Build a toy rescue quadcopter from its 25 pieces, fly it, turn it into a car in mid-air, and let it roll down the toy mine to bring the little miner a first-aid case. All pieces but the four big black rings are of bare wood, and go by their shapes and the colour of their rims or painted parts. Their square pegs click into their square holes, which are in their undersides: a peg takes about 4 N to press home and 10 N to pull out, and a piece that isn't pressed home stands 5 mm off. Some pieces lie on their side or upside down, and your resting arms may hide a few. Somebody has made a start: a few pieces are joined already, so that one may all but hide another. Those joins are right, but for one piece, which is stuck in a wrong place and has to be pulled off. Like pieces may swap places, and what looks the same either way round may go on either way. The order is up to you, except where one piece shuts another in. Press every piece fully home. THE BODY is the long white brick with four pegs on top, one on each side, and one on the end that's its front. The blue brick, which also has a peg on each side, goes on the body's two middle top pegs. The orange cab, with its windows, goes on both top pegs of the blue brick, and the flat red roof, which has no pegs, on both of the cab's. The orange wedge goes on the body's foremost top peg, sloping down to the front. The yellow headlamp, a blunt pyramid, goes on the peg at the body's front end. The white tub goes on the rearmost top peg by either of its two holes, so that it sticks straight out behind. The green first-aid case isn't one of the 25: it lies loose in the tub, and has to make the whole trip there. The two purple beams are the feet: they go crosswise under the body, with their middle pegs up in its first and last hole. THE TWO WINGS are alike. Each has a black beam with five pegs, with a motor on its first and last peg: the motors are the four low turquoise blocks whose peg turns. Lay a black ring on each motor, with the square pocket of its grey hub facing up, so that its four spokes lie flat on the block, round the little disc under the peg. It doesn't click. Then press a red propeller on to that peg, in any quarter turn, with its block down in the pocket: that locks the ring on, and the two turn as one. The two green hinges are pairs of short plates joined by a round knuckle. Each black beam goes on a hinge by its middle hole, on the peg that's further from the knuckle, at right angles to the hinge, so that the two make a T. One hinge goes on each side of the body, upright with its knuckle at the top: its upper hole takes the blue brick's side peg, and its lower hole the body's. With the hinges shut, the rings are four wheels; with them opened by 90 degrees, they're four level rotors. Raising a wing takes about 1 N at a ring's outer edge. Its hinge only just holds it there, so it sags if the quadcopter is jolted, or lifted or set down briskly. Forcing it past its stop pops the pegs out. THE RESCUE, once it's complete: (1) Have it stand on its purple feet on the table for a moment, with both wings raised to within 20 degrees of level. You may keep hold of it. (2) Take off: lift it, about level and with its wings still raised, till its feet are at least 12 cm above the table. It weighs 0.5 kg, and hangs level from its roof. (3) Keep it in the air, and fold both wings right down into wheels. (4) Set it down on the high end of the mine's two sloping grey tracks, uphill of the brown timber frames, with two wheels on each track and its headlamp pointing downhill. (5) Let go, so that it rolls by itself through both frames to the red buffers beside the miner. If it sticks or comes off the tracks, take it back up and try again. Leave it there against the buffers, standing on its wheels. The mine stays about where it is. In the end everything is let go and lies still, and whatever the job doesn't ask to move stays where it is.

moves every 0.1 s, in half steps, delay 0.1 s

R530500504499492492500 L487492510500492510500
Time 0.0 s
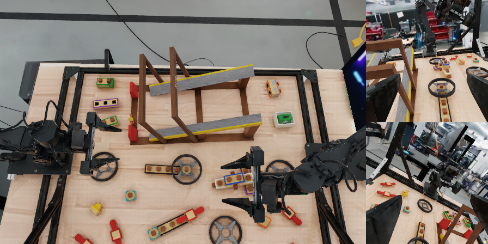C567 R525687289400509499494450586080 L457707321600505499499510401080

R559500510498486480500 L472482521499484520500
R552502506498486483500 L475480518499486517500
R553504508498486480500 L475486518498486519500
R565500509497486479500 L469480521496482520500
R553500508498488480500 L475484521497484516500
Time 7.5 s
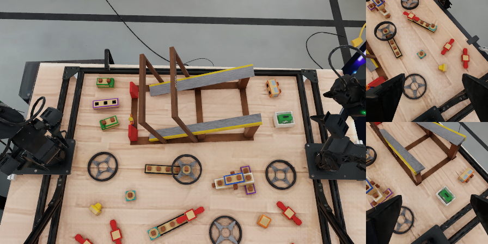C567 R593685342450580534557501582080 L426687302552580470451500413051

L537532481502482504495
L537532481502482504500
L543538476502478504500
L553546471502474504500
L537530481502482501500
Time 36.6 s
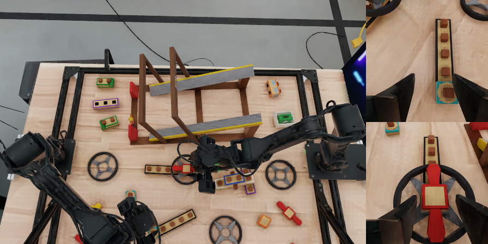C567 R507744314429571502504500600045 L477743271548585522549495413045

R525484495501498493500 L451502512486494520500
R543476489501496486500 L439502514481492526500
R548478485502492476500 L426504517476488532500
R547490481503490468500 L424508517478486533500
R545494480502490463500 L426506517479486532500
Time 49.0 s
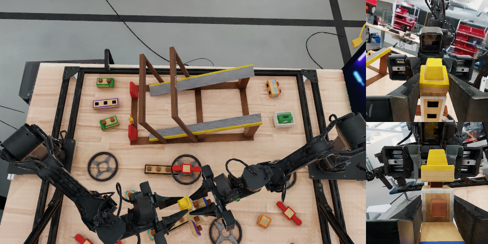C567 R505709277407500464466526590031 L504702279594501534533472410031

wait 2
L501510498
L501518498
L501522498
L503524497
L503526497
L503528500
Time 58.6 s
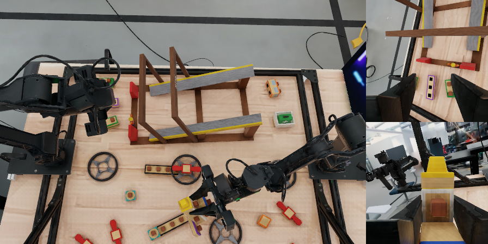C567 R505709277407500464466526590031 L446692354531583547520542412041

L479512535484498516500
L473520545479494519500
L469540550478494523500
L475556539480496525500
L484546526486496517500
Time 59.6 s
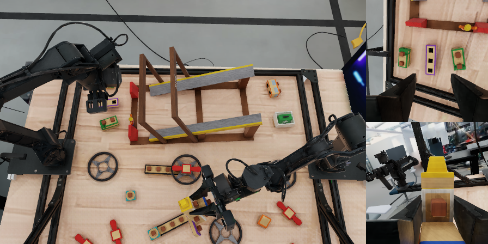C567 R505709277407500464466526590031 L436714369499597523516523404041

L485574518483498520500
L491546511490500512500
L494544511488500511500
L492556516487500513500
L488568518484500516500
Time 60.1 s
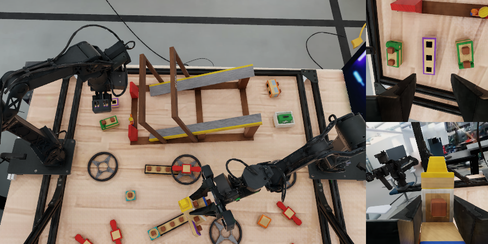C567 R505709277407500464466526590031 L434728373486598511514513402041

L491546511488500511500
L492536509491498508500
L494534508491498508500
L495534509491500508500
L496528507492500506500
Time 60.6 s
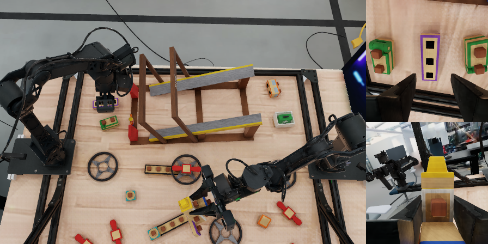C567 R505709277407500464466526590031 L431739376478598502514506401041

L498520506495500503500
L498516506495500503500
L497514503
L497512503496500502500
L499512502496500502500
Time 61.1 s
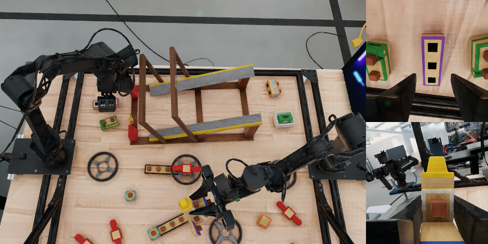C567 R505709277407500464466526590031 L431743377476597499514503401041

L499510502
L499510502497500503500
L499510502
L499506502
hold
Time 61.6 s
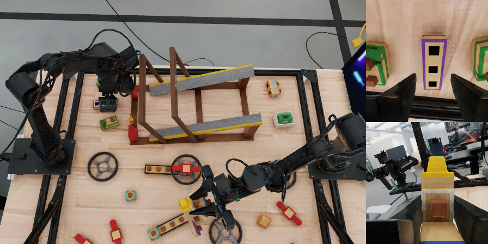C567 R505709277407500464466526590031 L431745378474597497514501401041

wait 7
R519502518487502494490 L496518499
R538502536472504490490 L493536496
R547504544465504486490 L490546497497498500500
R547500544463504488490 L488544498
R547500544463504488490 L493526499
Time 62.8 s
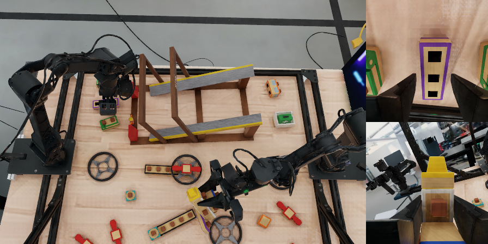C567 R513709285405501468472547584031 L429753377474596496515500401041

R546500545462506489490 L498510499
R547502544464506491490 L502500501500500500471
R547502544465504489490 L501500498500500500471
R528502526479502493490 L501478498501500498481
R509498508491500498490 L500458500500500500483
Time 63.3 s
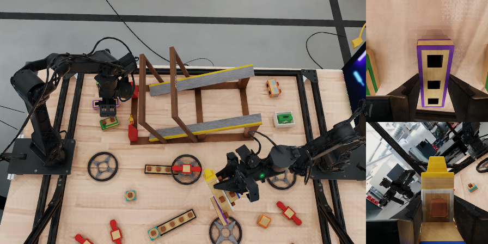C567 R523709295404501472482572567031 L428753377474597496514500401031

L509440489507502495483
L516434477513502490483
L513450477510502490490
L512452479512502489490
L514444473513502487490
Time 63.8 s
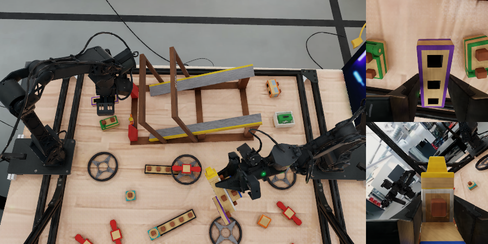C567 R523709295404501472481572567031 L431739374480598504513507401031

L516446472513502487490
L517444473511502486490
L519438471513502485490
L518444476511502486490
L516444474510502485490
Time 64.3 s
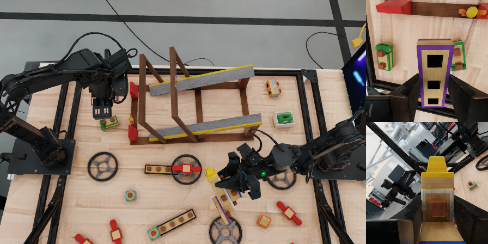C567 R523709295404500472481572567031 L436725366492599515513516402031

L517440470508502484490
L517444473508504484490
L517444473508502484490
L519438471508502481490
L517444473507502482490
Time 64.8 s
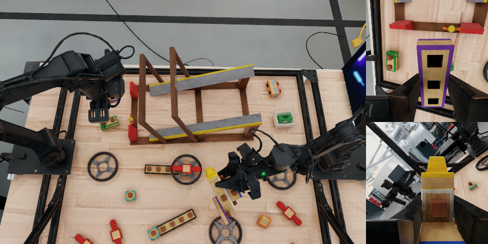C567 R523709295404500472481572567031 L440711360506597523513522403031

L519446471508504481490
L522442467509506479490
L519452474508506484490
L523464472513510485490
L531464463520514483490
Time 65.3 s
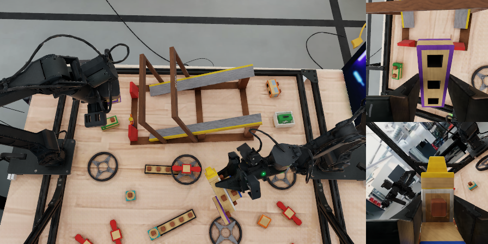C567 R523709295404500472481572567031 L445699353521593529511528405031

L538472457527518480490
L541484456531518481490
L544492456534518481490
L544494456534518481490
L543496458532516480490
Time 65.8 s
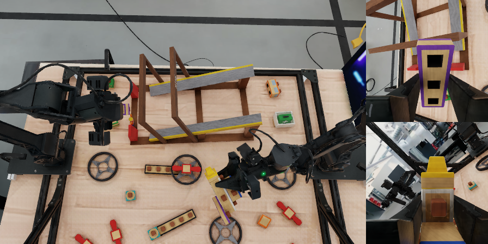C567 R523709295404500472481572567031 L456695342542578547502551414031

L544496456531516479490
L543496455528514479490
L543494455526512478490
L543496455525510476490
L544496456523510475490
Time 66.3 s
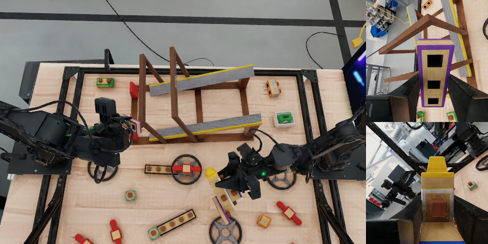C567 R523709295404500472481572567031 L466694332559557557503569428031

L545496454520508475490
L544496453519506477490
L543496455518504476490
L543498455513504475490
L543496455512504476490
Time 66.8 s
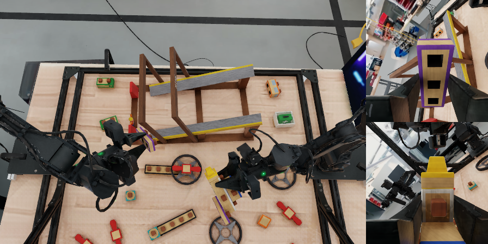C567 R523709295404500472481572567031 L479694319574530560516579441031

L543494455510502475490
L541496456508500475490
L541496453503500477490
L543500455501500480490
L544502456499498479490
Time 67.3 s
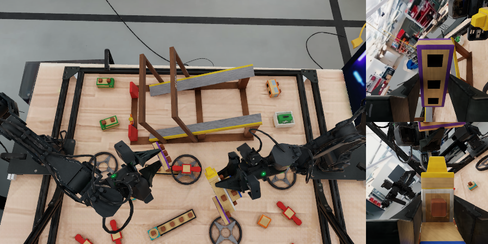C567 R523709295404500472481572567031 L490694307579512560531577445031

L546514457497498482490
L548524457497500485490
L549534463495502488490
L548542467495502491490
L535534477497500495490
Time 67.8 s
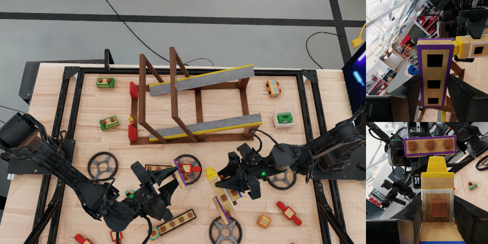C567 R523709295404500472481572567031 L502701298580504561540572443031

L535538477498500496490
L536540478497500495490
L536542478
L521524487
L517518488498502496490
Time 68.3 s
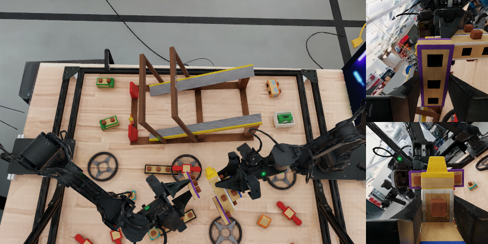C567 R523709295404500472481572567031 L510711293580502560542570442031

L517520488
L519522490
L516516493
L512512492498500499490
L509510492
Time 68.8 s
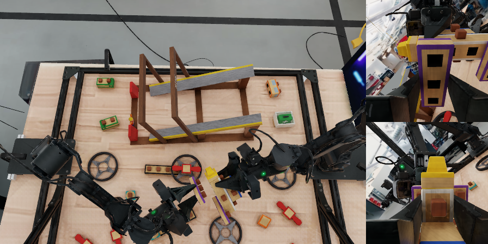C567 R523709295404500472481572567031 L513715291580502560542569441031

L507508495
L507506495500500497490
L507506495
L507506495
L505506497
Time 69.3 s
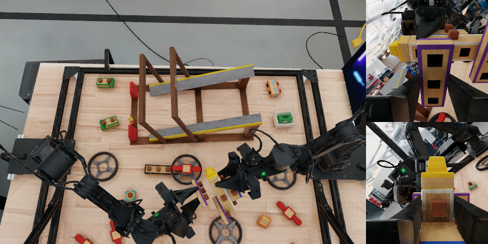C567 R523709295404500472481572567031 L515718290580501560543568441031

L504502498
hold
hold
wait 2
L505472509497500497490
L512446520
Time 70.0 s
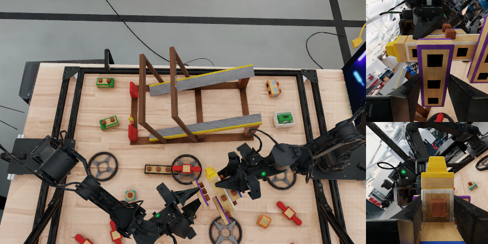C567 R523709295404500472481572567031 L515717290580501560544568441031

L509458515
L502484504
hold
hold
hold
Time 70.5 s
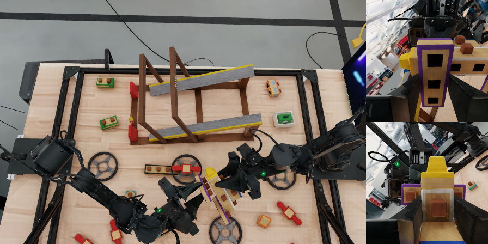C567 R523709295404500472481572567031 L517711292580501560544567440031

hold
L503500503502498501490
L506498505
L506498505
L506500502
L509498502
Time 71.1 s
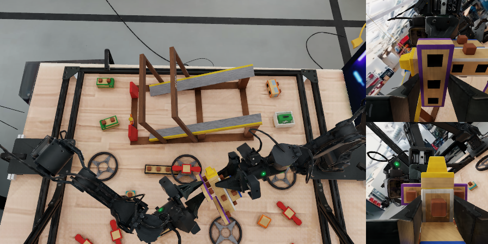C567 R523709295404500472481572567031 L518711293579501561545567441031

L506496502
hold
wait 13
L503498505
L506496508
L508496506
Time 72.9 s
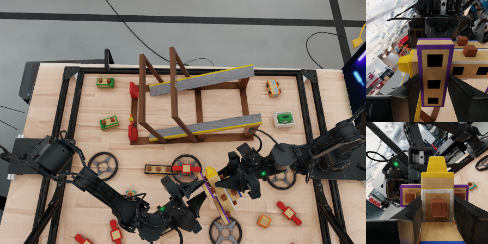C567 R523709295404500473481572567031 L519711294580501561544567441031

L508496506
L507494511
L507496511
L505496509
L504496508
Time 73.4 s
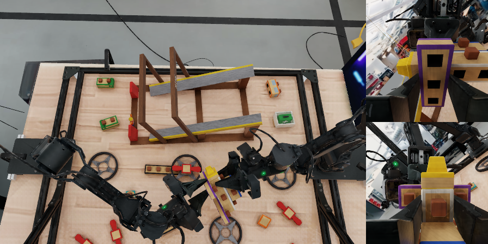C567 R523708295404500473481572567031 L520710294580501560543568441031

L503496505
L502498507
L502498507
L502498507
L503498505
L502498507
L503498505
L503496505
L502496507
L502498507
L504498508
L502498507
L503498505
L502498507
R501504498 L502498507
L502498507
L502498507
L502498507
L503498505
L503496505
L502498507
L500498503
L500502500
L498504499
L498504496
L497504495
L498504496
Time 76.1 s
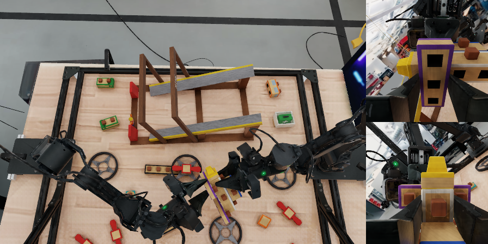C567 R523709295404500472481572567031 L520710294580501560544567441031

hold
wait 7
L502498501
L502498504
L502500504502500501514
L499500502500500500512
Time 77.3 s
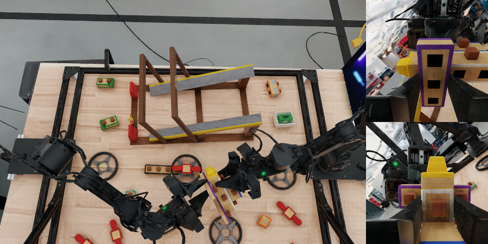C567 R523709295404500472481572567031 L520711294580501561544567441032

L500498500500500500509
hold
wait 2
L489500494
L480502486
L462502474
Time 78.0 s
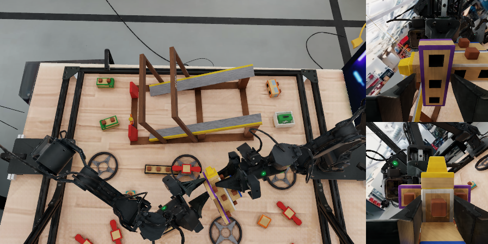C567 R523709295404500472481572567031 L518711293580501560544568441041

L448502462
R502512501515500491490 L446512471497506500500
R503522503530500483490 L449522486493514502500
R505528504535498480490 L453530500489520504500
R505528504533496478490 L453534503486522504500
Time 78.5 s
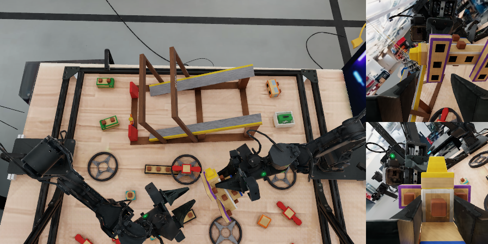C567 R524713295405514472486562577031 L506713287584504554539565435041

R505528504533496478490 L453534503484522507500
R505526504535494480490 L455534504482520509500
R506530505533492478490 L454536506481518510500
R506528505532490480490 L453538503481518513500
R505528504531490479490 L455536504479516516500
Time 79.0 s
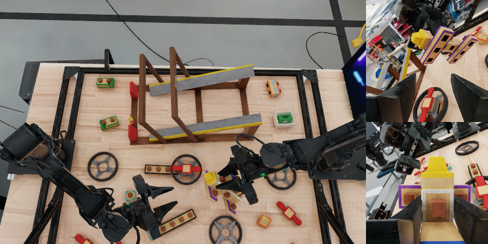C567 R526720297412539474490540591031 L494722288591518537522556420041

R505526504531488479490 L455534504479516516500
R506524502529486480490 L454534506478512518500
R506528502528486479490 L452536505478510521500
R505528504528484479490 L452534505477508522500
R506530505528484476490 L452536505474506522500
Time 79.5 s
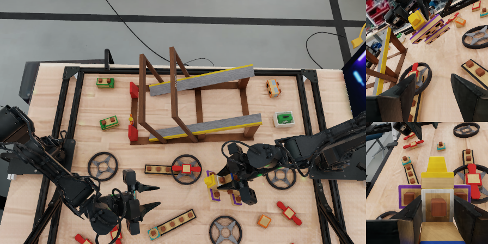C567 R527727297424560476484519597031 L482730289589539523505541409041

R506526505526482478490 L452538505475504524500
R506526505526482478490 L452536505476502526500
R506528505523480478490 L452534505477500528500
R507528504522478477490 L452534505476496529500
R507530504522478477490 L451536506477492531500
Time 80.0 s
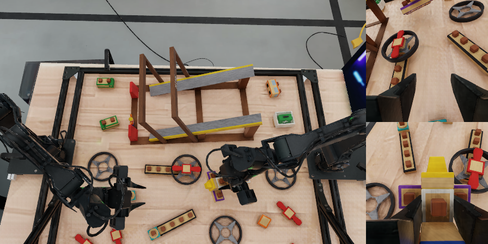C567 R529734299442578479469503595031 L470738290578562512498521402041

R507528504522478477490 L449536505477492531500
R506526505519476477490 L451536506479490532500
R506524505516478477490 L458532504481488529500
R505516504510486485490 L472520503489492520500
R504514501507488488490 L477514502490492515500
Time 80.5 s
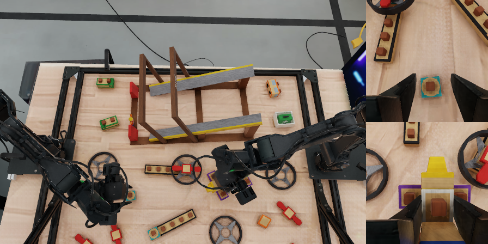C567 R531739300460590482453497588031 L460745292561579507504506400041

R503514503506488489490 L477516502492492516500
R503514500506488489490 L477518502493492515500
R502510501505490491490 L482512503493492512500
R502508501504492493490 L485510503494494511500
R503506503502496494490 L492506501498496506500
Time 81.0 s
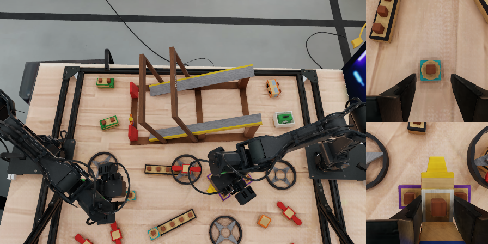C567 R532742300470594483444497583031 L454749292550586505511500401041

R502506501502494494490
R502508501504492493490
R504510501505490491490
R504510501505490491490
R502512501503490490490
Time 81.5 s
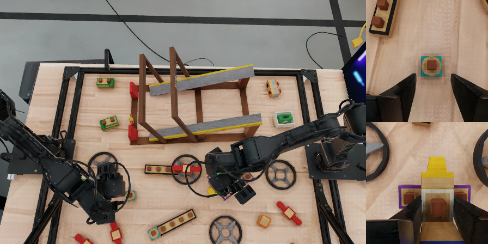C567 R532744300477596484439499579031 L454749292550587505512500401041

R503508503504494493490
hold
hold
hold
hold
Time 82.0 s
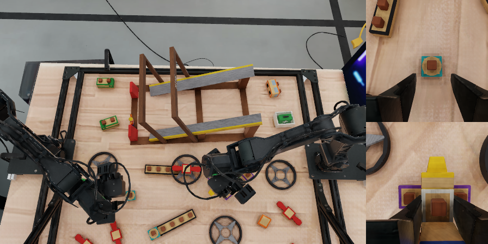C567 R533745300480597484437500577031 L454749292550587505512500401041

hold
R497508500499498502490
R497516500
R498518499
R500512500
R501510498
R500510500
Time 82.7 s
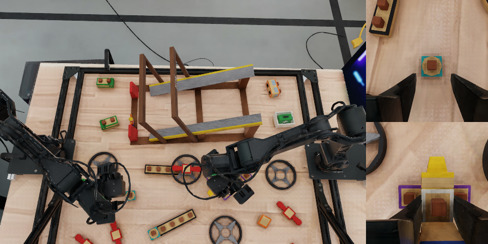C567 R532748300480597484436500577031 L454749292549587506512500401041

R500508500
R502510501
R501510498
R500508500
R503504500
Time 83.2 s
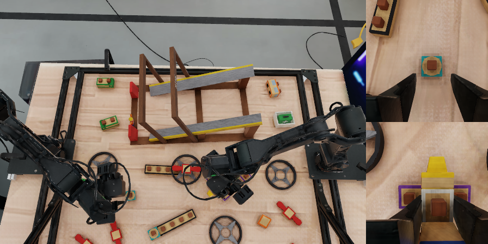C567 R532750300480597484436500577031 L454749292549587506512500401041

hold
hold
hold
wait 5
R498500499500500500516 L509516502
R498500499500500500516 L519530502
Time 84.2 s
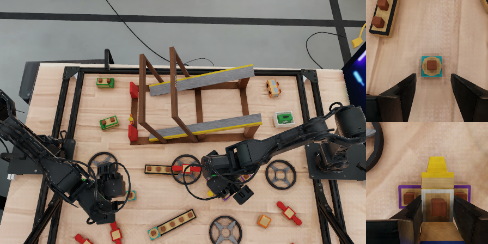C567 R532751300480597484436500577033 L455750292549587506512500401041

R503486503500500500513 L521538507
R508472506 L520538504
R511450509 L513524503
R514434511 L504510501
R515442510
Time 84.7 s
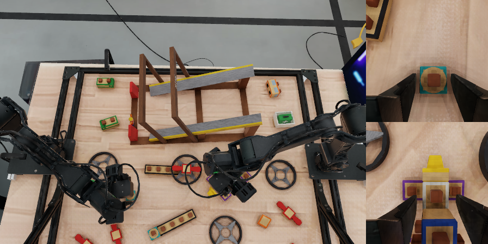C567 R534742302480597484436500577046 L459756293550587506512500401041

R524446499501496498500 L497502500499500502471
R536444488503492497500 L497500500499500502471
R527462489501494496500 L500500500500500500481
R532488474505490494500 L499486502500502500483
R543504458508484491500 L500470503500500500483
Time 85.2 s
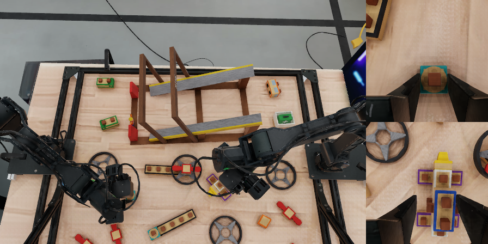C567 R540731300483597484432500574046 L458756293549587505512499401031

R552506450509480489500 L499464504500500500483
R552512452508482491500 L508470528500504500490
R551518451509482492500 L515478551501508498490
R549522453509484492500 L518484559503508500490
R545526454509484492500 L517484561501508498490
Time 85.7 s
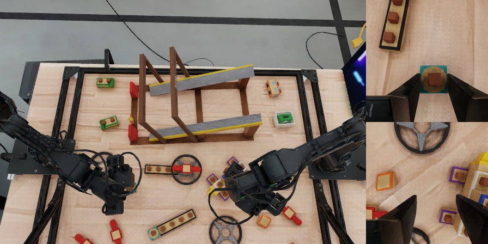C567 R553734287493599490421500561046 L461749301549587504508500400031

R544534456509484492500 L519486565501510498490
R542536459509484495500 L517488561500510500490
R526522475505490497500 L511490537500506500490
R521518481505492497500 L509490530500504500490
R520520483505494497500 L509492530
